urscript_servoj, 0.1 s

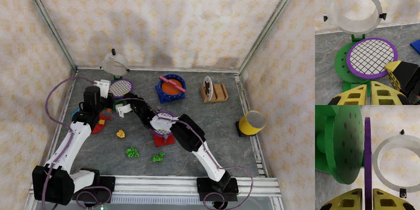R joints 50 139 93 36 11 -88, 460 182 119, 78 60 -18, 14 11 98, 6. L joints -5 71 55 -15 -1 3, 393 243 227, 84 -12 -54, -15 -99 -1, 0. Camera -108 11 995, 50 -1 -87, 1 -100 2
servoj([0.8651, 2.4199, 1.6157, 0.6286, 0.1977, -1.5330]) # right
rq_move(239) # right
servoj([-0.0848, 1.2415, 0.9565, -0.2665, -0.0140, 0.0464]) # left
rq_move(255) # left

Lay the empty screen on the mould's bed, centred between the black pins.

servoj([0.8649, 2.4220, 1.6193, 0.6322, 0.2017, -1.5312]) # right
rq_move(255) # right
